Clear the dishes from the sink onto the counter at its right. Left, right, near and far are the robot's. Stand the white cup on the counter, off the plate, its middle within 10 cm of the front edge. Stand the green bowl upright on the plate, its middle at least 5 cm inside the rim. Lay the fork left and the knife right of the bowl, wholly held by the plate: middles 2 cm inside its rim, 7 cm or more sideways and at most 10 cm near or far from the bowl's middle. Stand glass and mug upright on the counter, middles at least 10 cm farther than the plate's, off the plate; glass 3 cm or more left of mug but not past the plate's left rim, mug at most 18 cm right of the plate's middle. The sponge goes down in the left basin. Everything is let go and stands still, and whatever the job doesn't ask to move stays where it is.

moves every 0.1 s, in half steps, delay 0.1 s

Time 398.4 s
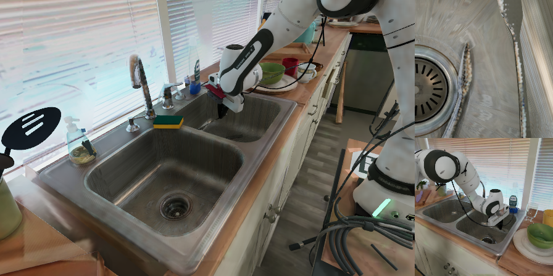C535 R514628482486598516440479577005e587500402

R556412483497532499496
R560414483495534498496
R559414484496534497496
R548426489497528499496
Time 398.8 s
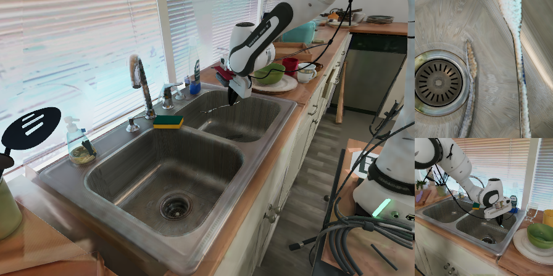C535 R525609479491598515462482591005e596490392

R540442486497522499496
R521476492499512498496
R506494499
R496506500
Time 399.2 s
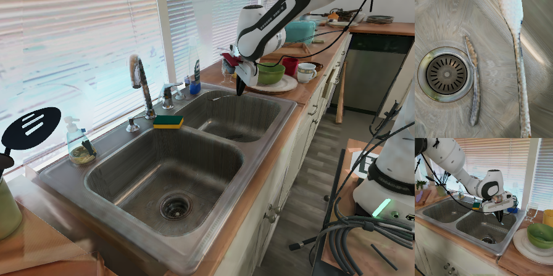C535 R531601477493599515471484594005e602485387

R497504504
hold
hold
hold
